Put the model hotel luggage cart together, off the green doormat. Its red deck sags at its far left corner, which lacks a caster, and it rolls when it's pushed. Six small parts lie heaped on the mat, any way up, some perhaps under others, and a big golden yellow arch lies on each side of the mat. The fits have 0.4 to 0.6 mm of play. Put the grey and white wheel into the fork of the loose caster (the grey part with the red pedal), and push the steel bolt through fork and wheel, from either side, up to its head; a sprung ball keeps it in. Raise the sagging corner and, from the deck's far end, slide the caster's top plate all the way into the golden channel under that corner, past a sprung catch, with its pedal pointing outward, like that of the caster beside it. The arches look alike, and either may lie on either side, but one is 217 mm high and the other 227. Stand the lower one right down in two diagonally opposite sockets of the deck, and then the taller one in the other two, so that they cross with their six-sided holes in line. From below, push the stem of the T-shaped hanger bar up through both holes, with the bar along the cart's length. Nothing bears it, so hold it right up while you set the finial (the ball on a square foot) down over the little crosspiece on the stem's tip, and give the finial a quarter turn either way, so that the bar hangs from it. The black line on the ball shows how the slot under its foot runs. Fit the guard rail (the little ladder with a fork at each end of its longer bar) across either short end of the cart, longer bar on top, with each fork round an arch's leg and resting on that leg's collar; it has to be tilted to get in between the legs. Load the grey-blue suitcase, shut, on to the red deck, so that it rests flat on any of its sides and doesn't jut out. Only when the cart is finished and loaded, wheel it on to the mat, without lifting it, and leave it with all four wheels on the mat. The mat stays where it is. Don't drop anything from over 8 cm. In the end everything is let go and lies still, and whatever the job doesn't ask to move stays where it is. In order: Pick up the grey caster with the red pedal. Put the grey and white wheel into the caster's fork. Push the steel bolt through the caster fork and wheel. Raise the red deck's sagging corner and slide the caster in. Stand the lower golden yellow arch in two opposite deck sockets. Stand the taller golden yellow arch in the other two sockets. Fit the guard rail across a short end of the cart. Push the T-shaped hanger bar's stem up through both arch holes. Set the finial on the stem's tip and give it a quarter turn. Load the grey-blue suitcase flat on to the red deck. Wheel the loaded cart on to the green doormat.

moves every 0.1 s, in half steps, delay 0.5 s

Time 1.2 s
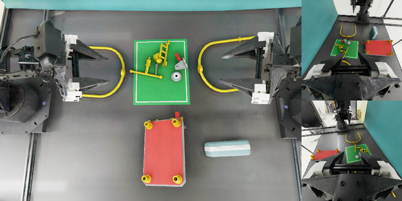C576 R538613300410540518520500598053 L470620301584552514517499401053

R478530531495508481500 L522534538496490519500
R477532533495508481500 L521536540495490520500
R474538534494508478500 L524542543494490522500
R477534533493508480500 L524536543494490519500
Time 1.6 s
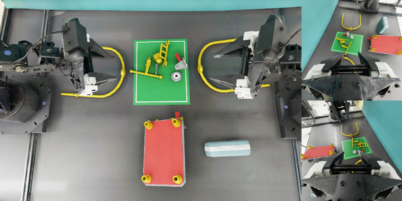C576 R536621304418554520524500597052 L472628306575564516521499402051

R476534535493508480494 L524538546495490518493
R474534534493506480494 L525540544495490518493
R475532532495506481500 L524538543495490518500
R482516524497504489500 L520520534498494512500
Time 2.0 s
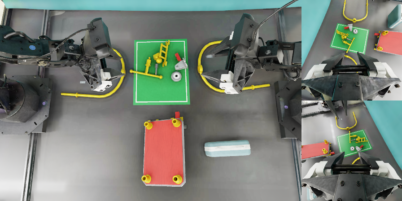C576 R532631309430569521529500596049 L475640312561577517527499404047

R483512522498504492500 L514498524
R483510522497504494500 L510486515
R483508522497504494500 L507482511
R482504520498504495500 L507480511501498494500
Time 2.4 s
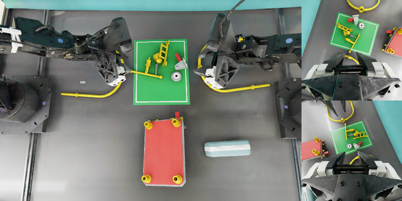C576 R529640314443579520532500595043 L478650318548586516533499405041

R484500516499502497500 L507480511501498494500
R487498515499502497500 L507480511503498495500
R487496515 L507482508503500495500
R487494515500502500500 L507484504
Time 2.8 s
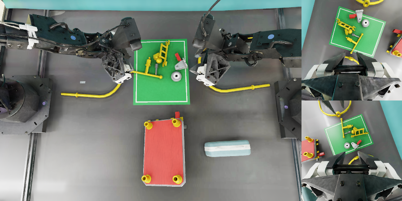C576 R528646317449584519534500594043 L479653319545588515533499406041

R485494514498502499500 L503488502
R487490511 L503492502
R488486509 L502496501
R489482507
